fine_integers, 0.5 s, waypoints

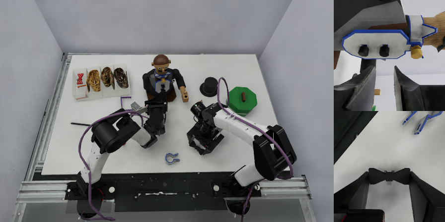R 173 -153 53, -3 -1 -100, 69 72 -3, 69. L 406 6 128, 99 10 4, -4 0 100, 27. Camera -170 17 962, 50 -3 -87, -2 -100 3
17285,-15283,5289,-11582,-28991,336,6905,40634,586,12780,11301,12488,12966,2676

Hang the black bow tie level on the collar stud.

17480,-15132,6558,-11630,-29195,-48,2778,40638,585,12769,11305,12489,12966,2796
